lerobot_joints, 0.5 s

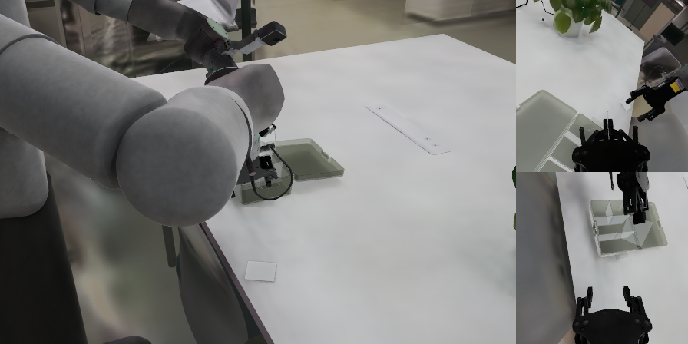R joints 73 54 -97 -115 47 38 14, 385 -75 106, 28 49 -82, 96 -20 21, 57. L joints -68 49 93 -82 -87 21 -37, 465 48 138, 15 -89 -43, -77 -38 51, 1. Camera 82 -830 613, 34 79 -51, 92 -39 0
{"right_j1.pos": 73.4, "right_j2.pos": 53.8, "right_j3.pos": -97.3, "right_j4.pos": -114.9, "right_j5.pos": 46.9, "right_j6.pos": 37.8, "right_j7.pos": 14.2, "right_grip.pos": 82, "left_j1.pos": -68.4, "left_j2.pos": 49.4, "left_j3.pos": 92.7, "left_j4.pos": -81.5, "left_j5.pos": -87.3, "left_j6.pos": 20.6, "left_j7.pos": -37.4, "left_grip.pos": 1}

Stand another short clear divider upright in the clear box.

{"right_j1.pos": 73.4, "right_j2.pos": 53.8, "right_j3.pos": -97.3, "right_j4.pos": -114.9, "right_j5.pos": 46.9, "right_j6.pos": 37.8, "right_j7.pos": 14.2, "right_grip.pos": 83, "left_j1.pos": -77.6, "left_j2.pos": 47.5, "left_j3.pos": 97.5, "left_j4.pos": -79.7, "left_j5.pos": -69.2, "left_j6.pos": 21.6, "left_j7.pos": -45.8, "left_grip.pos": 0}
